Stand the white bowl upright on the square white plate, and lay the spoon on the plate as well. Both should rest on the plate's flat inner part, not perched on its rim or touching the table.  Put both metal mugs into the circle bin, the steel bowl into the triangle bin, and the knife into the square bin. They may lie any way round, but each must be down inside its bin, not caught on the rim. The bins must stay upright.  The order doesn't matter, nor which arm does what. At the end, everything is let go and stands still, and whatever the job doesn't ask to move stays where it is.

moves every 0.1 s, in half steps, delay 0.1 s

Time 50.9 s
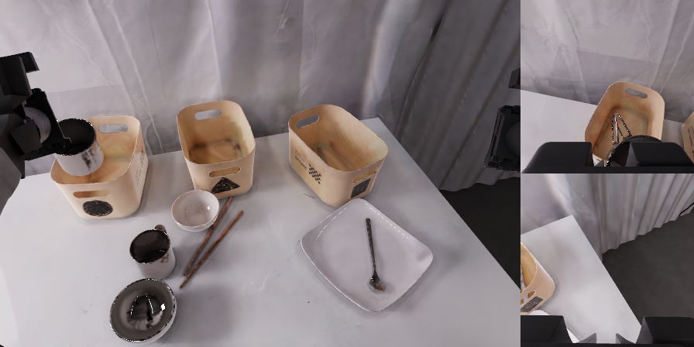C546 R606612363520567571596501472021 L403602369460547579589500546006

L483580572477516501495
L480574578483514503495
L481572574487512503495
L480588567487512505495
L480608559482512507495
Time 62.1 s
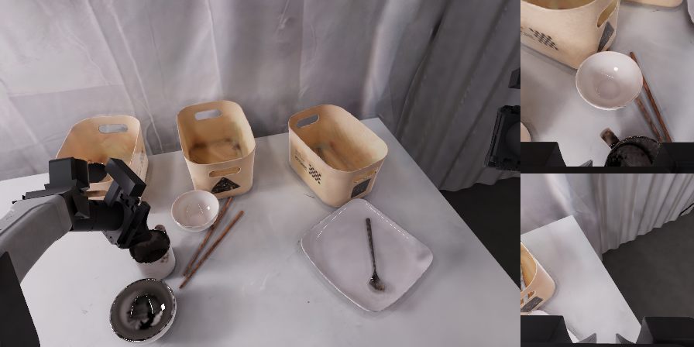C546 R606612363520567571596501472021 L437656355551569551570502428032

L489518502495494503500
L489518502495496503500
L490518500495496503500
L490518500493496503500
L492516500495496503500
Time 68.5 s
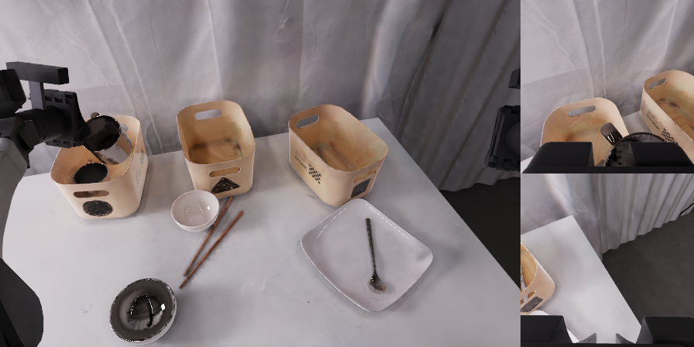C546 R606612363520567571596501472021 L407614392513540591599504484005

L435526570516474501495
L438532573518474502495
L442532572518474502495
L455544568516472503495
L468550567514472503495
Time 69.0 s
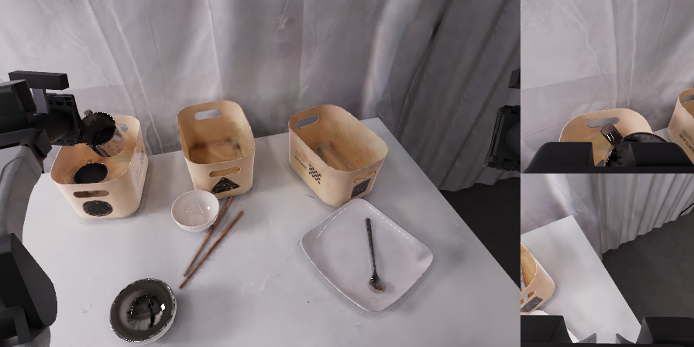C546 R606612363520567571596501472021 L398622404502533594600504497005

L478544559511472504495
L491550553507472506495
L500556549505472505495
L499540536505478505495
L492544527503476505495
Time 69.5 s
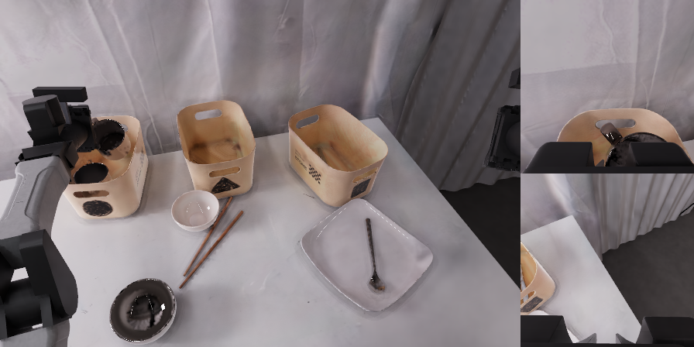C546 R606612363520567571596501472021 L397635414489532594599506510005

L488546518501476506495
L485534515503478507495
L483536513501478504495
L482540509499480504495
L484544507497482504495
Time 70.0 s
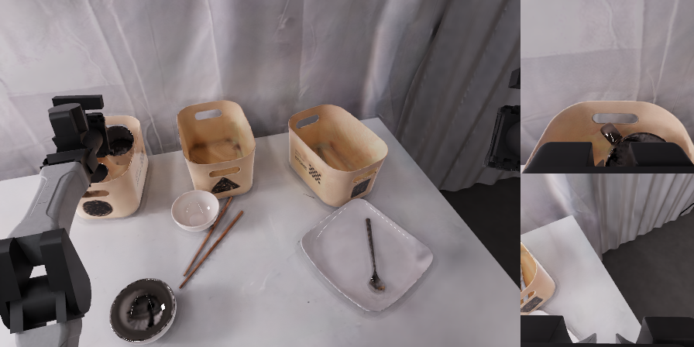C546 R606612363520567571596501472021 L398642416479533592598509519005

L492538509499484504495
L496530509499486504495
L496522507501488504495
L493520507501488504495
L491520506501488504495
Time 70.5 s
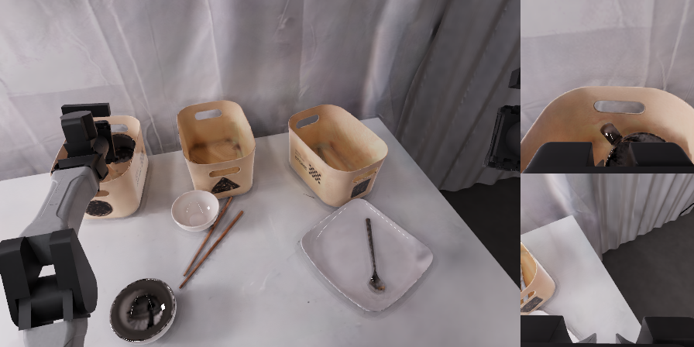C546 R606612363520567571596501472021 L398648416474536590596511524005

L489524504500488502495
L491524504500490502533
L493520505500492502533
L493512505502494502529
L495512505502494502507
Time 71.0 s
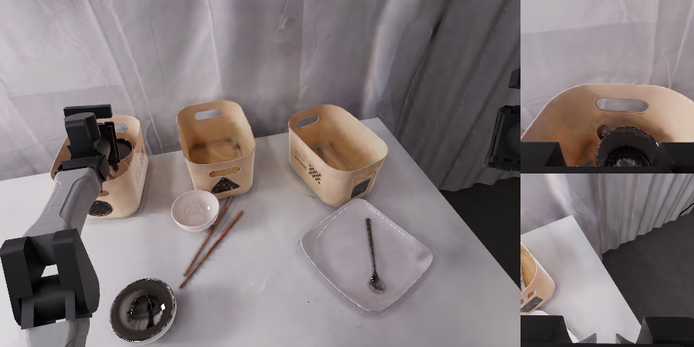C546 R606612363520567571596501472021 L397649416470535589596512527036

L495520503
L496524501496494501500
L496524499
L498524498
L499520496
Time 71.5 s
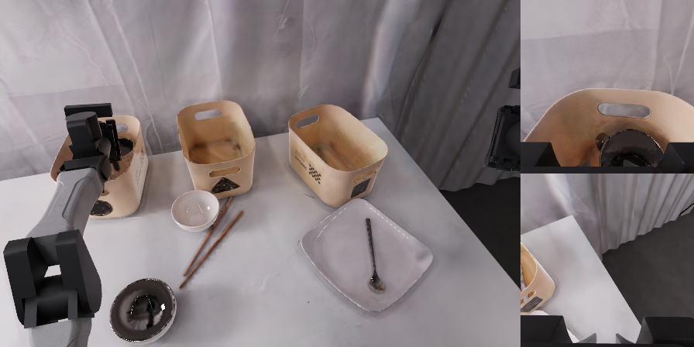C546 R606612363520567571596501472021 L397649417468533589595512529038

L499514496
L501510496
L501504496
hold
hold
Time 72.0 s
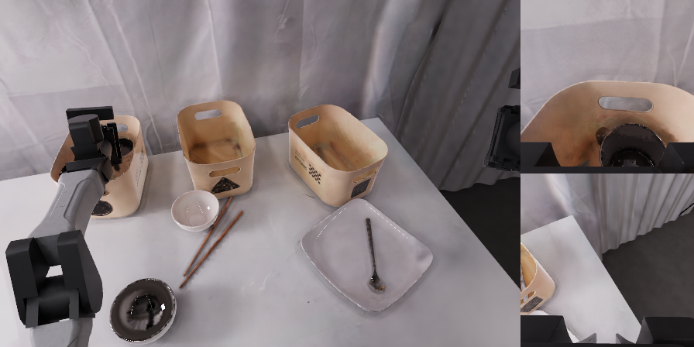C546 R606612363520567571596501472021 L396652417468535588595513530038

hold
L500496500
L500496500
L500496500
L500496500
L500496500
L500496500
L500496500
L504474493
L508450483
L512420462500508498500
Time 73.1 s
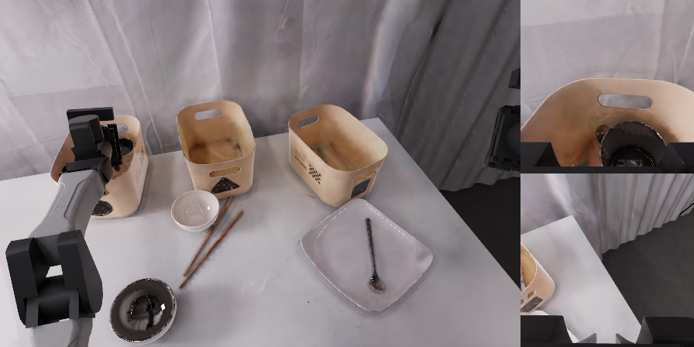C546 R606612363520567571596501472021 L396652416468536587595513530038

L517386446498516498500
L530364422500522498500
L543354409504526499500
L540378402504522501500
L534404415505518503500
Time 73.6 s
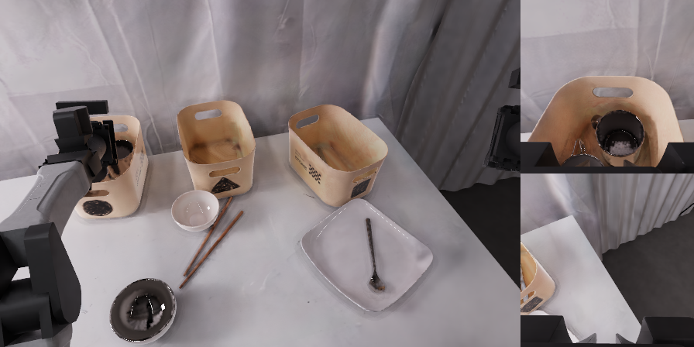C546 R606612363520567571596501472021 L403639402477543587597511521038

L532430425505516503500
L521460449502512502500
L525468446501512504500
L531464439503512505500
L541462421501512504500
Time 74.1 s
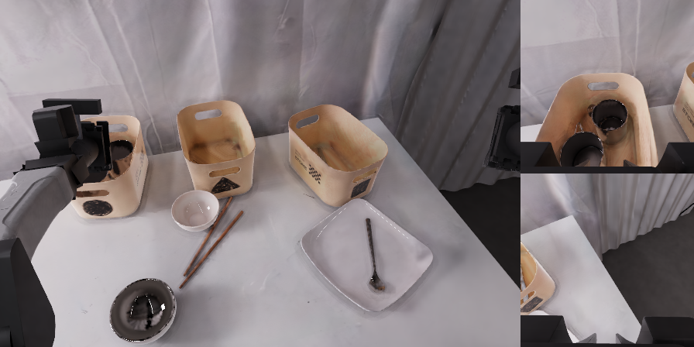C546 R606612363520567571596501472021 L409632388483545588598511514038

L530448445507510504500
L531444449511510504500
L540458445509512506500
L548478426503512505500
L539478447503510505500
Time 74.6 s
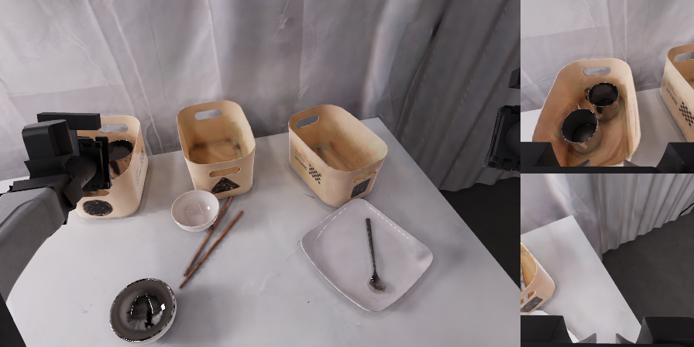C546 R606612363520567571596501472021 L414630374485547587599511510038

L539478451505510505500
L538482446507510506500
L543494429503510505500
L535488448505508505500
L534484452507508506500
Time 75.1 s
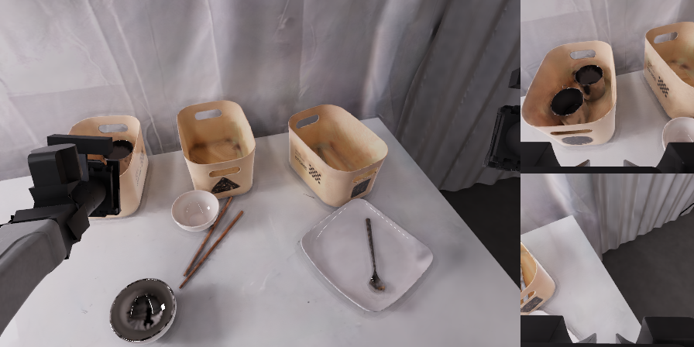C546 R606612363520567571596501472021 L422633361490550586599512505038

L535490448507506506500
L542502433505506505500
L530496451505504505500
L528496455505504505500
L528498451505502505500
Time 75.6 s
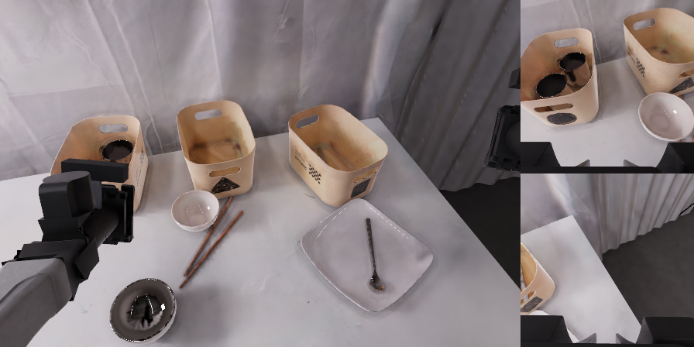C546 R606612363520567571596501472021 L431636350494551586599512499038

L536508434503502507500
L529502449505502505500
L528500451505502505500
L527502446505502505500
L534508433503502505500
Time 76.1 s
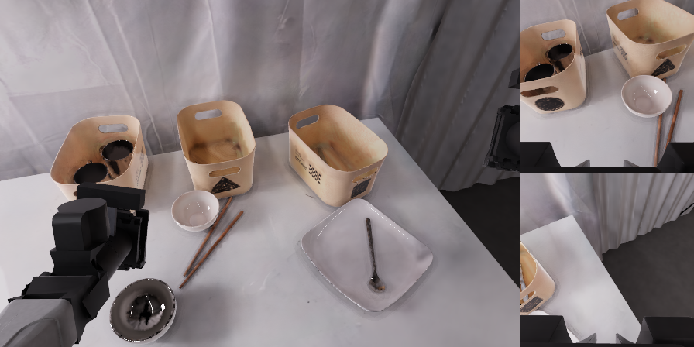C546 R606612363520567571596501472021 L438639338496552585599515495038

L528504451
L527504448502500502500
L527512440498500502500
L534520425495502503500
L525518438
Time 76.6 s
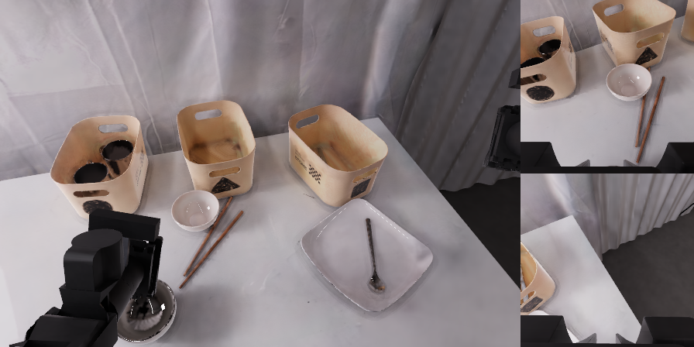C546 R606612363520567571596501472021 L446641327499551586598517491038

L521520437495500503500
L520524433493500503500
L523526427493500505500
L522524435493502505500
L511522445493498505500
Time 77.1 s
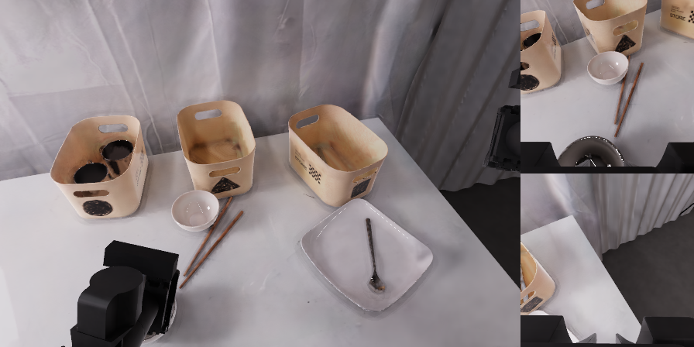C546 R606612363520567571596501472021 L454644315504552585597517485038

L502522451493496505500
L499520457493496505500
L499516463493498503500
L498516469495498503500
L498514471
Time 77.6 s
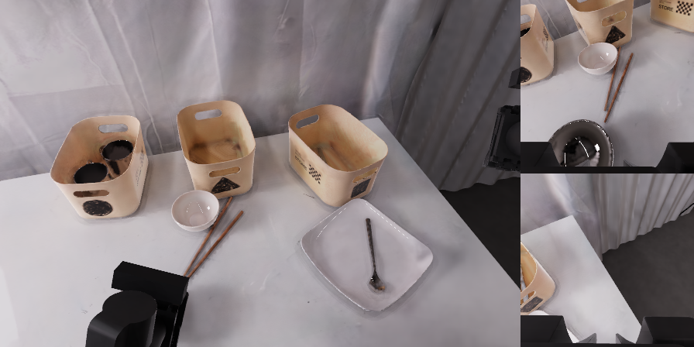C546 R606612363520567571596501472021 L458645308505554584597518483038

L497516473
L497514475495498503500
L497512475
L496510481
L493510484
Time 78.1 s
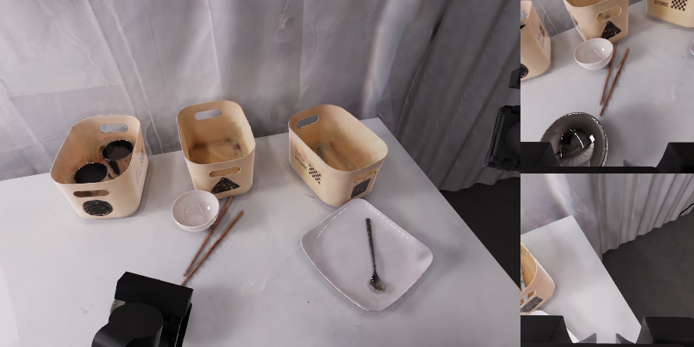C546 R606612363520567571596501472021 L459646304505555583597518482038

L490510490
L490510490
L491508492
L491508492
L493506494
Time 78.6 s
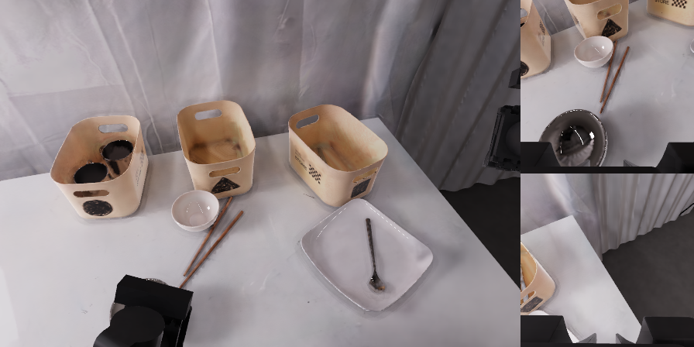C546 R606612363520567571596501472021 L459647303504555583597518483038

L496502497
hold
hold
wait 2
L501514527
L499528553
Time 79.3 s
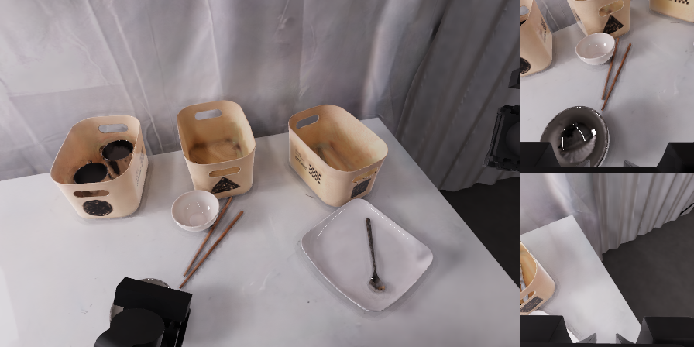C546 R606612363520567571596501472021 L458648303503556583597519483038

L503530564
L509532567504506499500
L515520564509510496500
L518504563513508495500
L516508550513508495500
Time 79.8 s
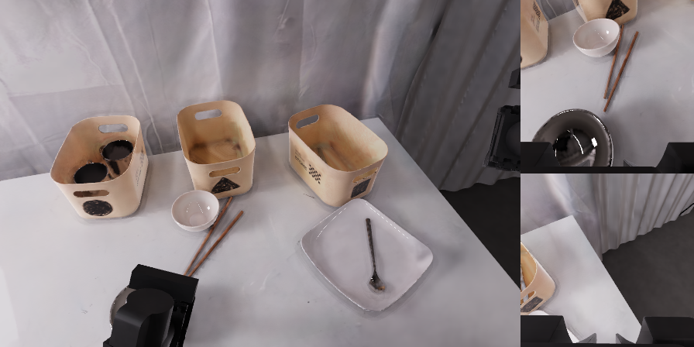C546 R606612363520567571596501472021 L457657311500561580597521484038

L516508540511508494500
L512510531511506496500
L509512526509506496500
L508508522509506498500
L508508520507504497500
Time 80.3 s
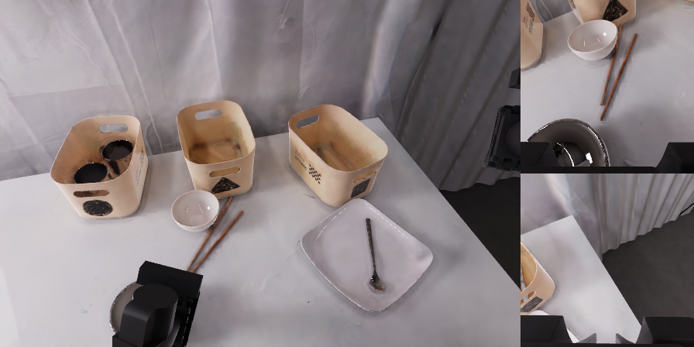C546 R606612363520567571596501472021 L458661315502559581597520484038

L507508518507504497500
L507510516507504497500
L506510511505504497500
L505504513505504497500
L505498513505504497500
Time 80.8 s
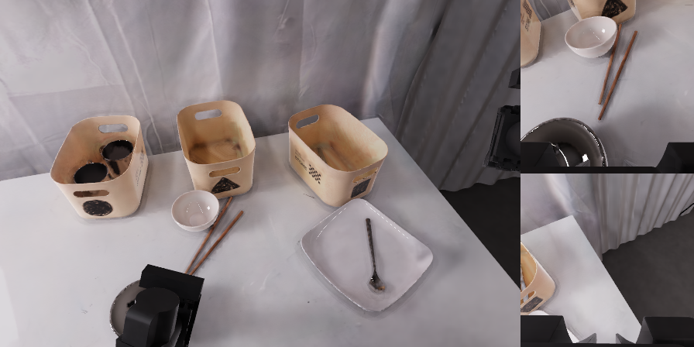C546 R606612363520567571596501472021 L458664316502558581597520483038

L505496513505504497500
L506498511
L504498509
L504500509
L503500507
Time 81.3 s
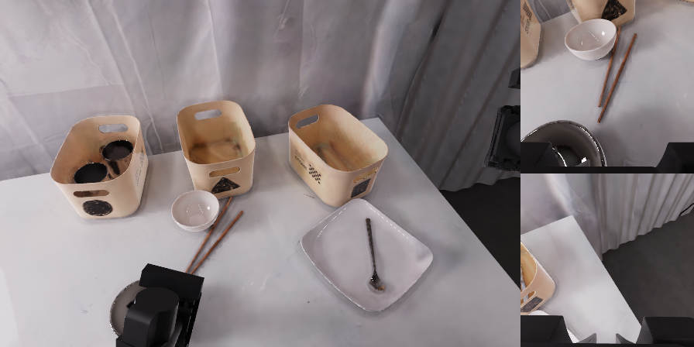C546 R606612363520567571596501472021 L458664317503557582597519483038

L503500505
hold
hold
hold
hold
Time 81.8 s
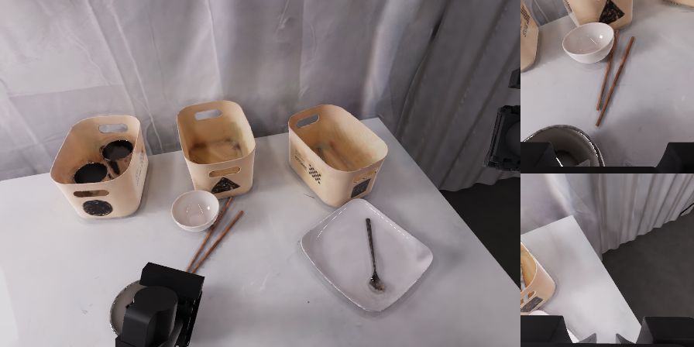C546 R606612363520567571596501472021 L459664317505556583597519482038

hold
L498500500500500502463
L498500500500500502463
L500500500500500500477
L500502498498500500492
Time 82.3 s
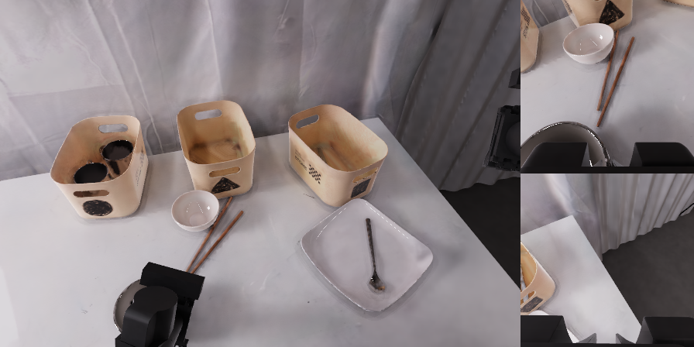C546 R606612363520567571596501472021 L459664318504556583596519482009

L500502498498498500492
L500502498498498500492
L500490498
L498480498
L498460498500498498492
L500440500
L503422513507498493492
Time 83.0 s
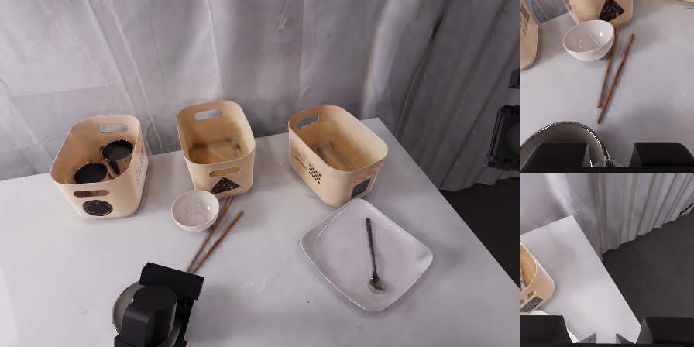C546 R606612363520567571596501472021 L458663316504558581596519482008

L509408526513500488492
L507428526512500490492
L507450516509500494492
L506470509507500495492
L504472509507500497492
